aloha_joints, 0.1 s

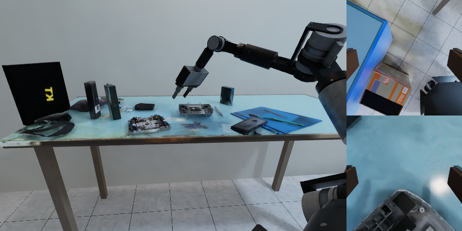R joints 41 54 -32 -52 122 72 5, 753 -541 77, 53 17 -83, 14 -98 -11, 73. L joints -37 70 -37 -70 -96 135 -57, 538 428 217, 31 -2 -95, -4 -100 1, 74. Torso joints 254. Base. Head -36 22. Camera 110 -26 291, 75 -55 -37, -59 -81 0
[-0.647, 1.219, -0.650, -1.222, -1.675, 2.364, -0.996, 1.00, 0.708, 0.950, -0.552, -0.912, 2.136, 1.251, 0.089, 0.99, 0.254, 0.000, 0.000, 0.000, -0.626, 0.382]

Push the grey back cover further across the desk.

[-0.647, 1.219, -0.650, -1.222, -1.675, 2.364, -0.996, 1.00, 0.720, 0.963, -0.575, -0.906, 2.124, 1.256, 0.170, 1.00, 0.254, 0.000, 0.000, 0.001, -0.624, 0.381]
